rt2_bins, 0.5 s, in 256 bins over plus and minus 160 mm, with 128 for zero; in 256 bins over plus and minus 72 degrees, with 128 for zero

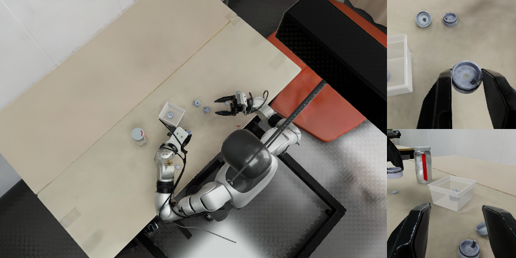R 261 -138 88, 60 80 9, 80 -60 -1, 43. L 256 32 94, 16 -83 -54, -98 -19 -1, 24. Camera -24 255 1392, 21 -19 -96, -67 -74 0

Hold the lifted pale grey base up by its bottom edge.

0 128 167 127 133 126 150 125 134 119 138 128 129 129 255
